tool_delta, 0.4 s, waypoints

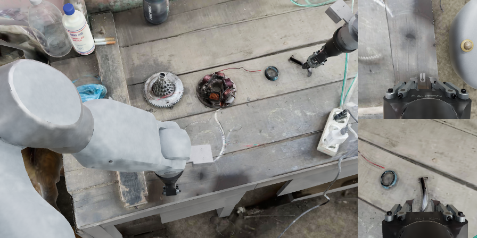R 384 962 638, -19 95 24, 77 0 64, 37. L -23 989 268, 0 100 0, 14 0 -99, 22. Camera 1006, 0 90 43, 100 0 0

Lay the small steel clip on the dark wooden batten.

R496487447500500500501 L500499504500500500501
